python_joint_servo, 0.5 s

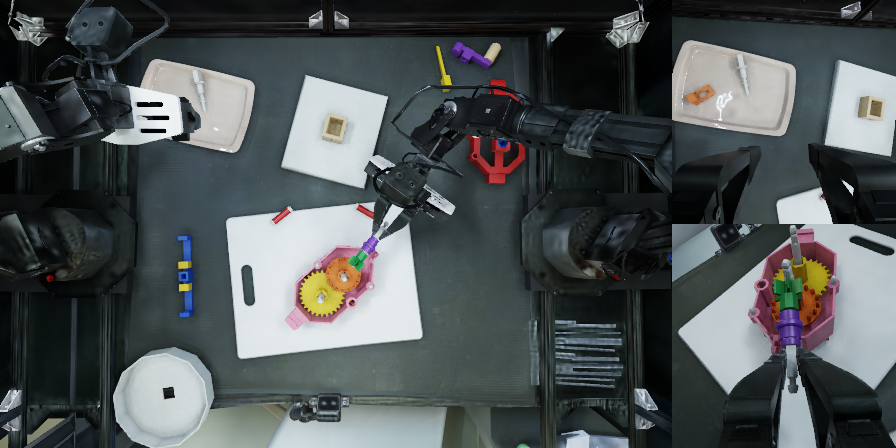R joints -34 15 33 70 71 -123, 19 -89 103, -76 46 -47, 59 78 -19, 7. L joints 29 -23 34 14 57 -66, 181 218 188, 33 -22 -92, -6 -98 21, 42. Camera 15 -8 701, 3 -1 -100, 0 -100 1
right.servo_j([-0.595, 0.255, 0.568, 1.222, 1.234, -2.147])
right.gripper.move(0.007)
left.servo_j([0.501, -0.393, 0.589, 0.240, 0.995, -1.152])
left.gripper.move(0.042)

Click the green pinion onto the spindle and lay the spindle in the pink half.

right.servo_j([-0.568, 0.109, 0.694, 1.181, 1.118, -1.937])
right.gripper.move(0.000)
left.servo_j([0.848, -0.163, 0.392, -0.029, 1.095, -0.771])
left.gripper.move(0.043)
